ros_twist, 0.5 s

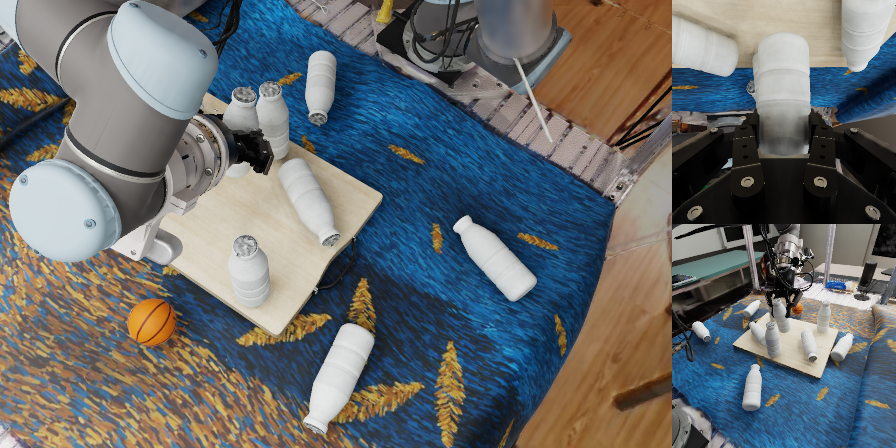R 451 -67 150, -72 -28 -64, 26 -96 13, 43. Camera 783 312 765, -42 -27 -87, -62 79 6

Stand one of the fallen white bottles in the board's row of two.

twist: {linear: {x: -0.008, y: -0.062, z: -0.080}, angular: {x: 0.09, y: 0.27, z: 0.09}}
gripper: {position: 0.003}
